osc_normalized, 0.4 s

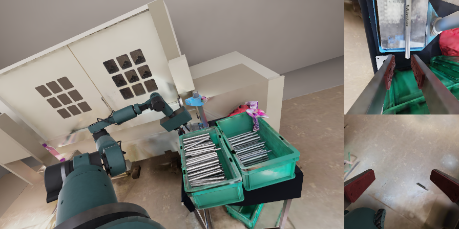R 562 -414 -190, 50 -3 -87, -2 -100 2, 86. L 567 645 104, 29 -4 -96, 81 -53 27, 23. Base. Head 58 43. Camera 285 39 645, 32 79 -52, 78 -53 -33

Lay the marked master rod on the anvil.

[-0.001, -0.002, 0.000, 0.000, 0.000, 0.000, -1.00, -0.018, 0.011, 0.040, 0.000, 0.000, 0.000, 0.44, 0.000, 0.000, 0.000, 0.000, 0.000]
